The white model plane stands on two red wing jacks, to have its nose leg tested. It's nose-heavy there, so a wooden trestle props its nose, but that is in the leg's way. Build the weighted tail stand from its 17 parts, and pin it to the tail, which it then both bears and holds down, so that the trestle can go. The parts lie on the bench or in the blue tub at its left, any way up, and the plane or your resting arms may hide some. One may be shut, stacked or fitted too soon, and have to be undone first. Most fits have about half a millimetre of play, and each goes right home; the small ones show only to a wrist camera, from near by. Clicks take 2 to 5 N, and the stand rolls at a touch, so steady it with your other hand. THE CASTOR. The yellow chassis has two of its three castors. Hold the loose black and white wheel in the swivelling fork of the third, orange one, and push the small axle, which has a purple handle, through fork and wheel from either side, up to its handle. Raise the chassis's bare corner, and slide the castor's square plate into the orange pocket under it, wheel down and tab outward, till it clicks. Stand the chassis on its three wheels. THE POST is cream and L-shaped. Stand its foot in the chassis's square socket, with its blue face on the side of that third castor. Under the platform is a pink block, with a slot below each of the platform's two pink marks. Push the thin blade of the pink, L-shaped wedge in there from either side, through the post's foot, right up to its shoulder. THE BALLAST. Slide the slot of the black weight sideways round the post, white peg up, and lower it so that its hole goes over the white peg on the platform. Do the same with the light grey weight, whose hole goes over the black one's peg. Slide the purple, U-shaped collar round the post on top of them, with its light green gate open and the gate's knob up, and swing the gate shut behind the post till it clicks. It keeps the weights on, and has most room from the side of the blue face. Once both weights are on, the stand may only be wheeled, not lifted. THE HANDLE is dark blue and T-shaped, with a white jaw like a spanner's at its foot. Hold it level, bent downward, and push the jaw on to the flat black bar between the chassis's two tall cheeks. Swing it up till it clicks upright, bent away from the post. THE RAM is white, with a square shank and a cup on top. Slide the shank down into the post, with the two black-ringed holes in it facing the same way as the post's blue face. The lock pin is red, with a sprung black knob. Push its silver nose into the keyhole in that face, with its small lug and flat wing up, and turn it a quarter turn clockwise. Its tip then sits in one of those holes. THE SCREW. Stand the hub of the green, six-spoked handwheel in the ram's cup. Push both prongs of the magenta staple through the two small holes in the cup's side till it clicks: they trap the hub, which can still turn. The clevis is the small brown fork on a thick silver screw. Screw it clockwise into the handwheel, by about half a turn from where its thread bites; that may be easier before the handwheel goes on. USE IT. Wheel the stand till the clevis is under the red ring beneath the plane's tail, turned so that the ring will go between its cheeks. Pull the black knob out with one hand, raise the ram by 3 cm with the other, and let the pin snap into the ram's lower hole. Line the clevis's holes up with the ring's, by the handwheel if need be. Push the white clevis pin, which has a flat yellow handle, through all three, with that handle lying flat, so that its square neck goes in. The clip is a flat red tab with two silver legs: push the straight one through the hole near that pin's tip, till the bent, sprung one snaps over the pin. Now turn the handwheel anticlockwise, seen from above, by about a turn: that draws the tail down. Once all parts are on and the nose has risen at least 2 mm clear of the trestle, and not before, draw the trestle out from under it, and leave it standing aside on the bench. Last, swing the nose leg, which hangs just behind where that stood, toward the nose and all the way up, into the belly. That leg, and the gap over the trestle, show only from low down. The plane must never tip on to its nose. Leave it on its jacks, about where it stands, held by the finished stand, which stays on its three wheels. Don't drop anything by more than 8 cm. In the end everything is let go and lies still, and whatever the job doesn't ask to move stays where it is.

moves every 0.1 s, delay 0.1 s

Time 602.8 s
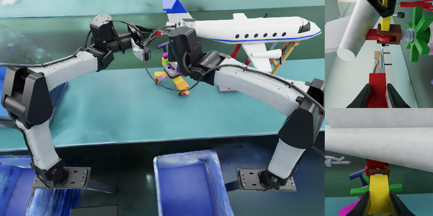C560 R516609385494534594600502505020 L495606394591503541498600496017

L509500506503498501490
L510498505504498500490
L509498504503498500490
L507498504503499500490
L503496504503498500490
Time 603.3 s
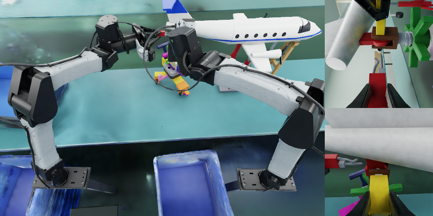C560 R516609385494534594600502505020 L498608395591504541497600498017

L501496504
L501497504
L501497503
L501497503
L501498502
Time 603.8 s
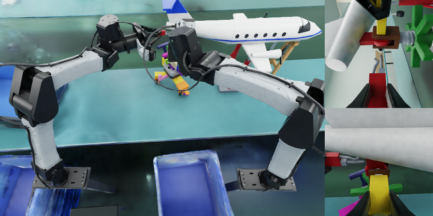C560 R516609385494534594600502505020 L499607396591503542497600499017

L501498502
hold
hold
hold
hold
